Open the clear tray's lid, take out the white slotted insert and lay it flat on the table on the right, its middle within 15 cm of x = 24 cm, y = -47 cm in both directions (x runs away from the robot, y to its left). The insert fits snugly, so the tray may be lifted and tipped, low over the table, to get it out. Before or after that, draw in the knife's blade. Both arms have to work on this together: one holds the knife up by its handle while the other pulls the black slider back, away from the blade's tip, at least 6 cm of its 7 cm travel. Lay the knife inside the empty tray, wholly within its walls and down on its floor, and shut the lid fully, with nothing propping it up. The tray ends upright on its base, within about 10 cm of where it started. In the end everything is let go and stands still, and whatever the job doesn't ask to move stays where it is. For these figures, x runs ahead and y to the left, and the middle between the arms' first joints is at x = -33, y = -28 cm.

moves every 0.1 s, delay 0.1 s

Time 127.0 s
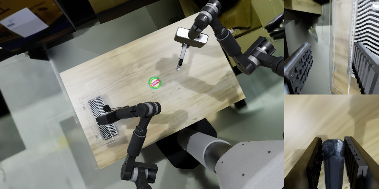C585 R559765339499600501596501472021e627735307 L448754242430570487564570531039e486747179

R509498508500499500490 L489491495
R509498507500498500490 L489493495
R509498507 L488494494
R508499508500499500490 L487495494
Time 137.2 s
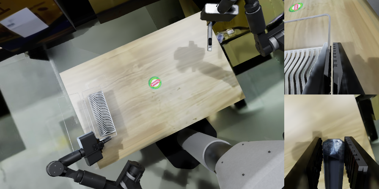C585 R587749362499600501600501495021e646728327 L459766218575554538532520407002e481751162

L499498501
L499500500
hold
hold
hold
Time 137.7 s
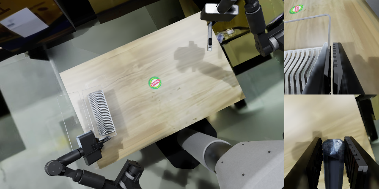C585 R587749362499600501600501495021e646728327 L458765218575554537531520407002e480750163

hold
hold
L501499504e501500502
L505499513501503502499e500498506
L510498526502506503499e498494512
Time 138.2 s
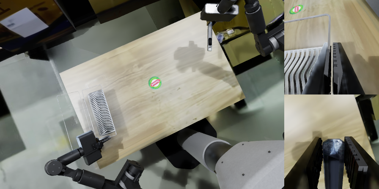C585 R587749362499600501600501495021e646728327 L459764219575555536530521407002e480749164

L515497538503509503499e497490519
L520496548503512505499e496486524
L526495555503515507499e495483529
L532494559504517508499e495479533
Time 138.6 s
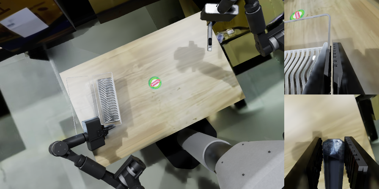C585 R587749362499600501600501495021e646728327 L466764236576559528514526405002e479745172

L536494560504518510499e497477535
L540495561504519512499e498473538
L541497558504519514499e500471538
L540499553504520516499e501468538
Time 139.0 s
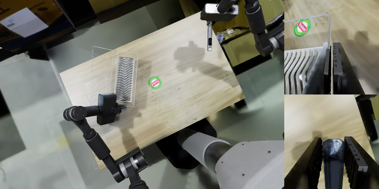C585 R587749362499600501600501495021e646728327 L481763261571569512484532407002e478735186

L538500549505520517499e503467537
L535501545505519519499e506465536
L529501540505518520499e507465533
L523501536505518520499e508465531
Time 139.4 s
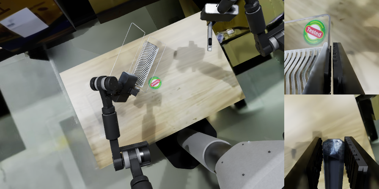C585 R587749362499600501600501495021e646728327 L496763281552585500451530418002e480722200

L516501531504517519499e509466528
L510501527504514518499e510470524
L505500523504512516499e509475519
L503499518503510513499e508479515
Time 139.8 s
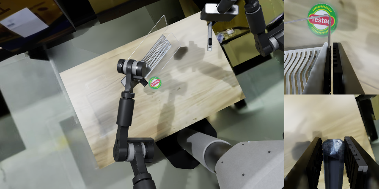C585 R587749362499600501600501495021e646728327 L503765294527596497427519435002e483709211

L501497514502507510499e507484511
L500498508501504505499e504491506
L501499503e501497502
hold
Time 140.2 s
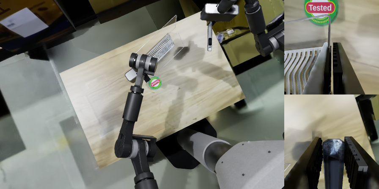C585 R587749362499600501600501495021e646728327 L503764299515599498419511442002e486703215

hold
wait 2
L501505499506500506499
L502509497511499511499
L504516493512500512499
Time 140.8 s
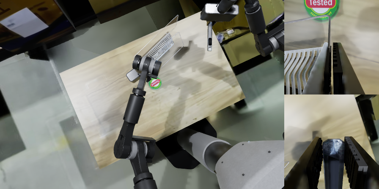C585 R587749362499600501600501495021e646728327 L503764299509600505419510442002e484707212

L503516494512500512499
L504515493511501511499
L505514493512501512499e510542476
L505513493512500512499e517545475
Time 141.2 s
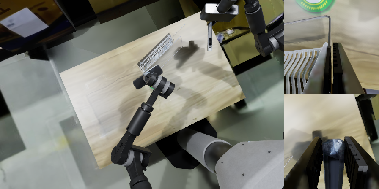C585 R587749362499600501600501495021e646728327 L503769298487595527417504444002e481722202

L509514492512500510499
L509513491511501511499
L506510491511500512499e516533475
L506507492512500512499e525538473
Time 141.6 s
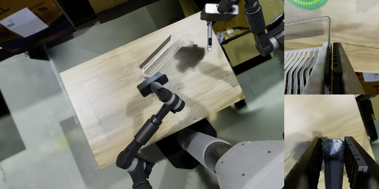C585 R587749362499600501600501495021e646728327 L504772296470584544417499444002e487737192

L511508491512500510499
L510508491511500510499
L510507491511500511499e538536466
L510507491512500511499e539534464
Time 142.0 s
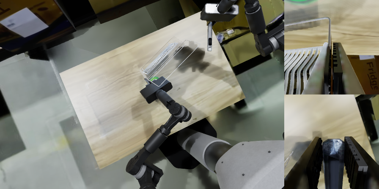C585 R587749362499600501600501495021e646728327 L506773294457570557417496444002e496749182

L510508490511500509499
L509507491511500510499
L508507491511500511499e526519468
L505507493506500506499e518512479
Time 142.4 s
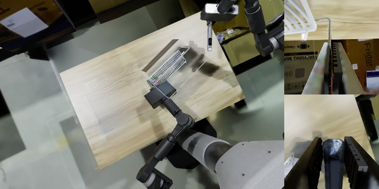C585 R587749362499600501600501495021e646728327 L509773292447549569418493443002e507759170

L502508495
L496500504
L492498508
L490496510498500498499e517501502
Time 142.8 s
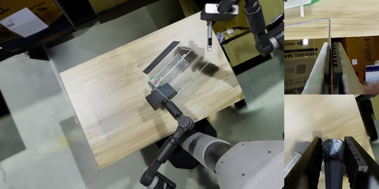C585 R587749362499600501600501495021e646728327 L509775291446546571418492443002e511762165

L491496510496500496499e524502504
L493497509496498494499
L492496509496499495499
L492492509494500492499
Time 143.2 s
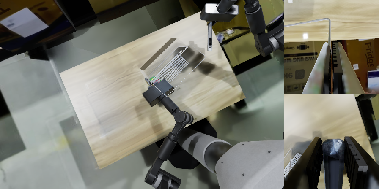C585 R587749362499600501600501495021e646728327 L506774295448553568418492443002e516761169

L492489508491500490499e505489524
L493487509490499489499e502485529
L494486510490499488499
L495486507491499489499
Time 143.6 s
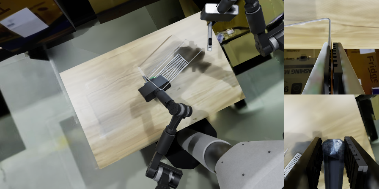C585 R587749362499600501600501495021e646728327 L502771298459572556417496445002e515755180

L496487503491499489499e482479528
L499490497493498488499e475482521
L496489493494497489499
L499492489494497489499
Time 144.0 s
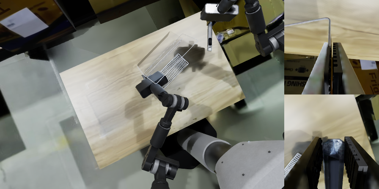C585 R587749362499600501600501495021e646728327 L502768297470583546418502443002e511748188

L501493489494497489499e482489509
L501493489494497488499e475487509
L496491489494497490499
L498492488494497489499
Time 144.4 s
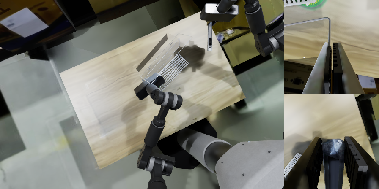C585 R587749362499600501600501495021e646728327 L503766291483592536422510439002e505744192

L501492489494497488499e481488507
L501492489493497489499e474486506
L497493488493498490499
L498494488494497489499
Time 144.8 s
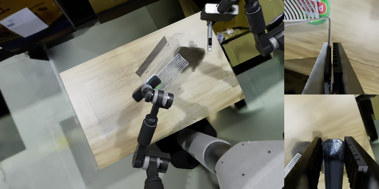C585 R587749362499600501600501495021e646728327 L504763286499597526426517435002e499740195

L500497487493496488499e481491501
L501499488493497488499e475490499
L496499487493497489499
L498500486493496488499
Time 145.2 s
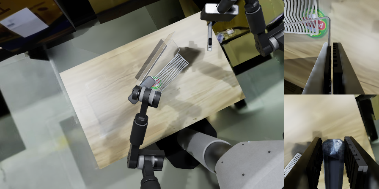C585 R587749362499600501600501495021e646728327 L504763280516598516433522429002e493737195

L501500487493497488499e483494497
L501500487493497488499e478493496
L497500486492497489499
L498500487492497488499
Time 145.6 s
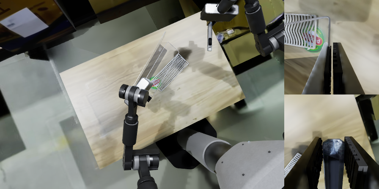C585 R587749362499600501600501495021e646728327 L505763273535594504442525423002e488735194

L501500487493496487499e487497495
L501501487493496488499e484497493
L497502485492497489499
L499501486493497488499
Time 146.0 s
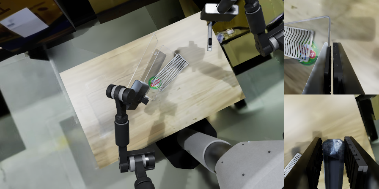C585 R587749362499600501600501495021e646728327 L506763268550587497449526418002e484734193

L500501488494497489499
L500501493496498493499e488498494
L500501494496498493499e486497494
L497502490495498493499
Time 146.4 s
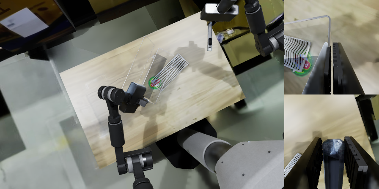C585 R587749362499600501600501495021e646728327 L507763264562578492456526414002e482734191

L499501491495498493499
L501501492495498493499
L501501493496498493499
L500501493497499494499e491499494
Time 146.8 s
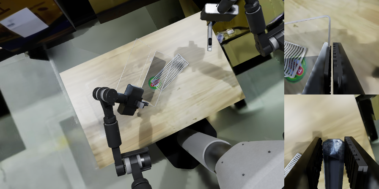C585 R587749362499600501600501495021e646728327 L507763260570570488461524411002e480734190

L500501494497499495499e489498493
L498502495497499497499
L499498494497499495499
L501494492496498492499
